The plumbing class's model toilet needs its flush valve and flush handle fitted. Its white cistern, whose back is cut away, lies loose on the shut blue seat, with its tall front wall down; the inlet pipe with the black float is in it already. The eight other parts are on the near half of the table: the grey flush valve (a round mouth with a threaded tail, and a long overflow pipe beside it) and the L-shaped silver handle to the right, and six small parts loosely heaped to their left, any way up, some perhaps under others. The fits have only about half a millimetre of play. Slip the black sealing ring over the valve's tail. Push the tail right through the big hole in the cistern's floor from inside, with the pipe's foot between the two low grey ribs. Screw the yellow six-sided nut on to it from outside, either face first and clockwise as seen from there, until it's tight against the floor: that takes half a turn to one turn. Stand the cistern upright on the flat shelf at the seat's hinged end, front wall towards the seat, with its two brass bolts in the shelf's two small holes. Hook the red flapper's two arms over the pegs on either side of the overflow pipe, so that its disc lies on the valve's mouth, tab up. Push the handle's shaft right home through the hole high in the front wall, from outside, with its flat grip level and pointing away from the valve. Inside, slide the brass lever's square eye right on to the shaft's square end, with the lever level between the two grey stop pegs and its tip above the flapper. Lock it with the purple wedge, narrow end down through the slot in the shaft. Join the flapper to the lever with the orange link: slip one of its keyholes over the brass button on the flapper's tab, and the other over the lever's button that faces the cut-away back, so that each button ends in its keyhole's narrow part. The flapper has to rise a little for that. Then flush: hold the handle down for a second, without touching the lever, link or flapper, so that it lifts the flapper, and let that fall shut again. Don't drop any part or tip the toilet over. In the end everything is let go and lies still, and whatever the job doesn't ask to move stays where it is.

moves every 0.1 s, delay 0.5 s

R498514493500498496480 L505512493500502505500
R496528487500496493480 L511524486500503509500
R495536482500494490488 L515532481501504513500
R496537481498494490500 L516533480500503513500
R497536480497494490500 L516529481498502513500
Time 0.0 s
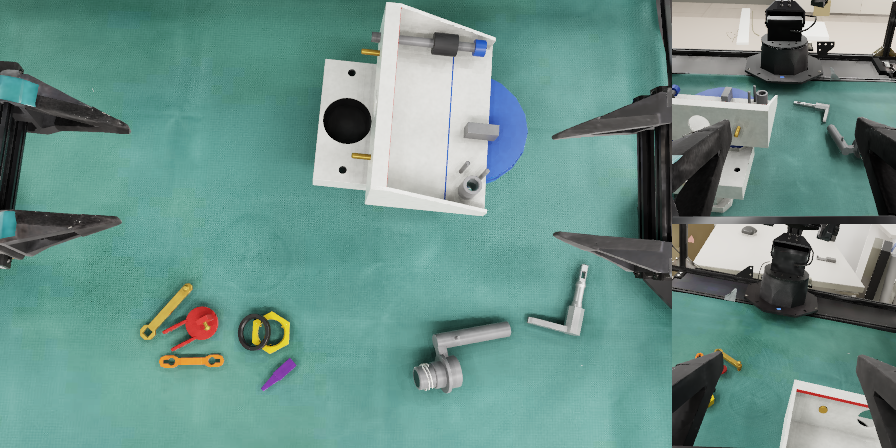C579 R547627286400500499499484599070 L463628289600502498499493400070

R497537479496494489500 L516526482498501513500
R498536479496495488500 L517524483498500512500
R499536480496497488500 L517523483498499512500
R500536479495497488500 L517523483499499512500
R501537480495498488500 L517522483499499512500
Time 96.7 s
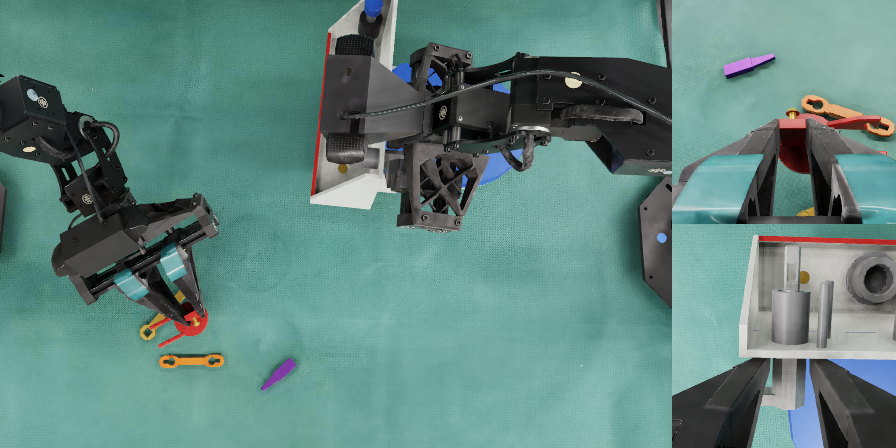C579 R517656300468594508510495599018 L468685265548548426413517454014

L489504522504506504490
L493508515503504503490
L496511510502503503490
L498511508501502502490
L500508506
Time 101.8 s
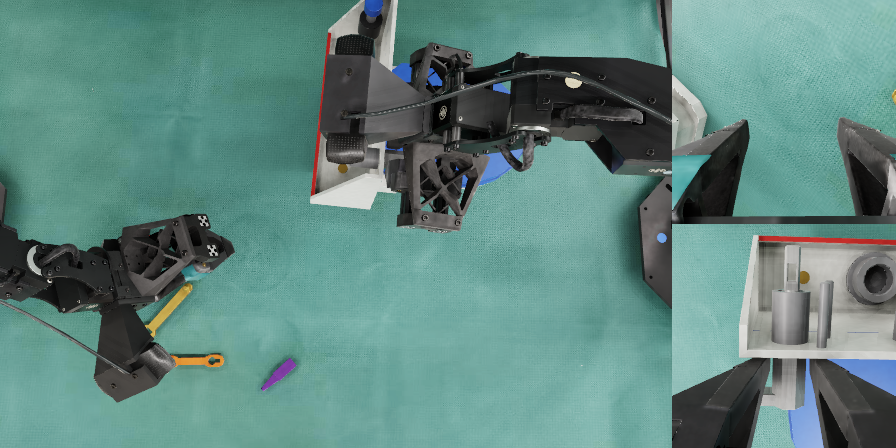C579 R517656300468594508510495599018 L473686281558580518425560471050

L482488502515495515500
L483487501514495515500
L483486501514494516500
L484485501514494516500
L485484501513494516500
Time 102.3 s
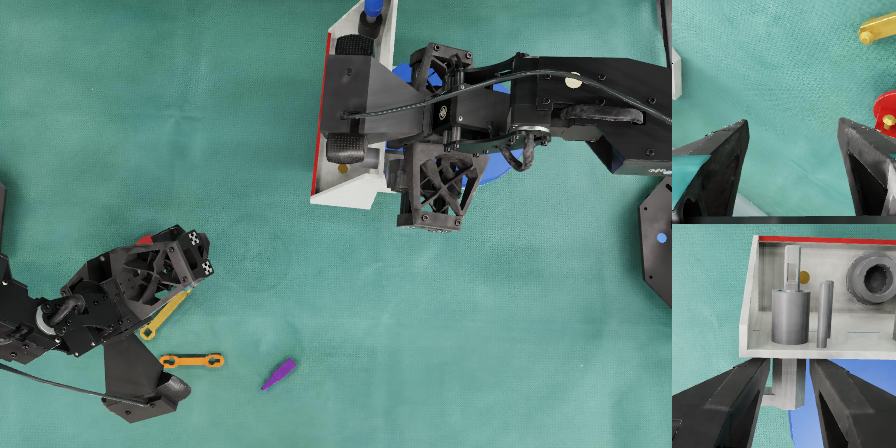C579 R517656300468594508510495599018 L466683283538582543417551478050

L488485501511494516500
L490487502510494516500
L494496501507496510500
L498503501504498504500
L501506501
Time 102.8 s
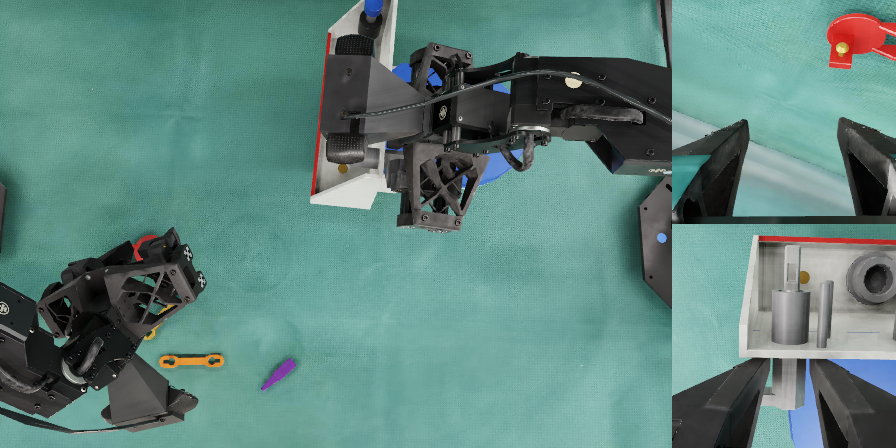C579 R517656300468594508510495599018 L457679285512577562407532479050

L502506501
L502505502
L501505502502499499500
L500506503
L500504503
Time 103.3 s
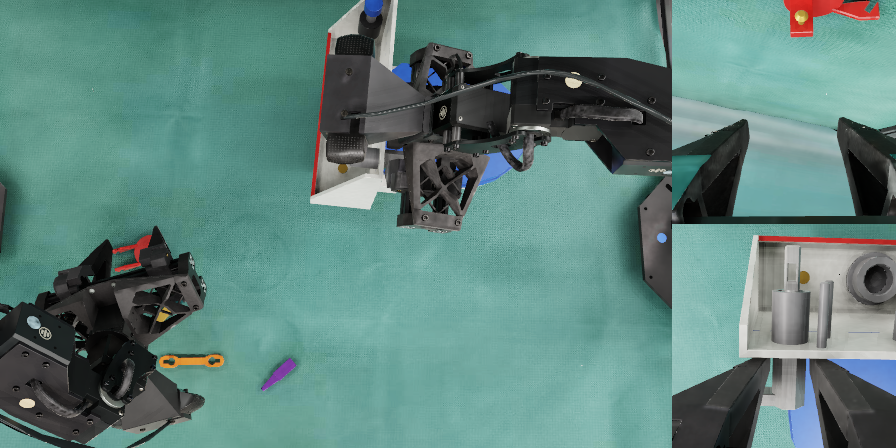C579 R517656300468594508510495599018 L454678285495571570404517476050

L500501503
L500499504
L499498504
L499498504
L499498503
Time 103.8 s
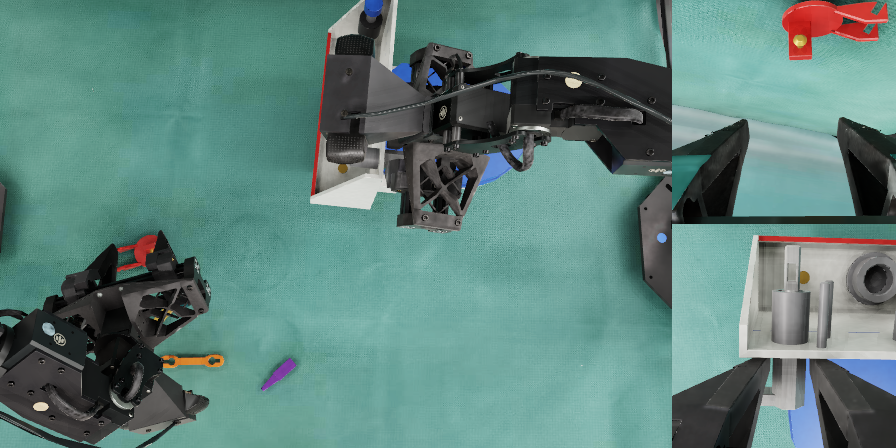C579 R517656300468594508510495599018 L454681284495571570404516476050

L499498502
hold
hold
hold
hold
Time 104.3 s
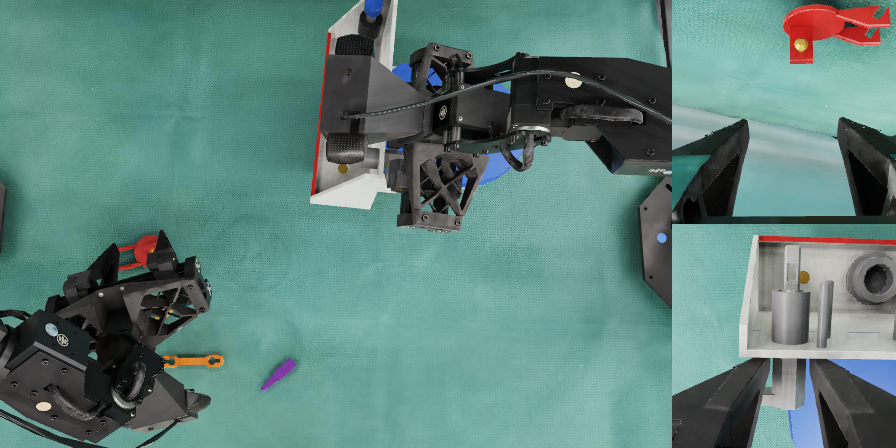C579 R517656300468594508510495599018 L454682284495571570404517476050

L502509502500499499482
L504518504501499499482
L503517503501500500490
L501517503
L501517502
L500518502
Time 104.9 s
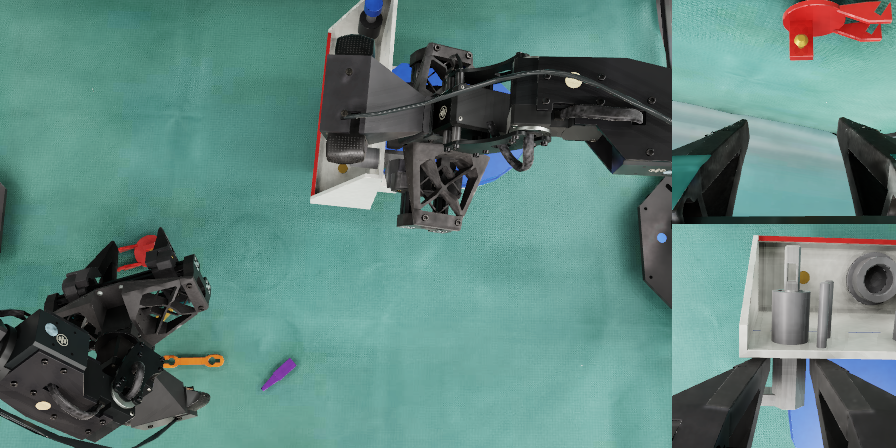C579 R517656300468594508510495599018 L454682285495570571405518476047

L499512502
L499510501
L499510501
L499511500
L499512501
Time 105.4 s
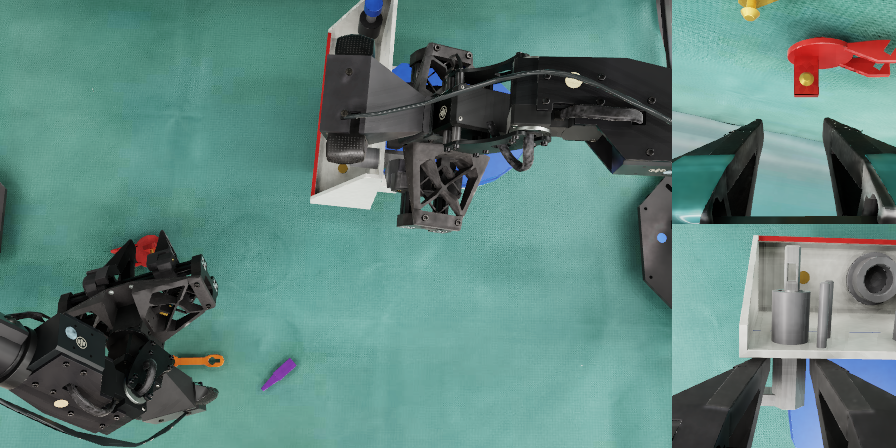C579 R517656300468594508510495599018 L455688286496570572405519476033

L500511501
L499508501
L498506500500499501500
L497505500
L497504500
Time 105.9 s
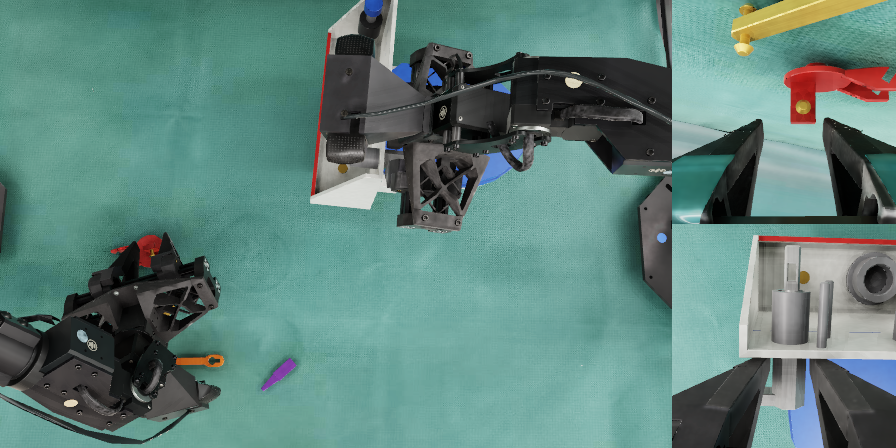C579 R517656300468594508510495599018 L455692286496570572405519476033

L498503500
L498503500
L498503500
L498502500
L499501500
